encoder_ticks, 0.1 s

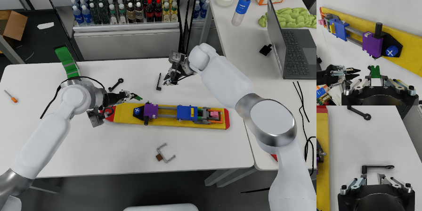R joints 22 82 -86 28 53 -17 -52, 737 -9 58, 24 41 -88, 96 -22 16, 25. L joints 11 -44 21 -86 50 -41 37, 624 127 120, 47 -56 -69, 0 78 -63, 21. Camera 168 37 896, 47 -1 -88, -3 -100 0
2300,2986,1068,2364,2653,1857,1454,25,2178,1544,2288,1068,2620,1585,2474,21

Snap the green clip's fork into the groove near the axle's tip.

2293,2982,1105,2366,2617,1848,1451,23,2157,1528,2309,1088,2651,1563,2457,8
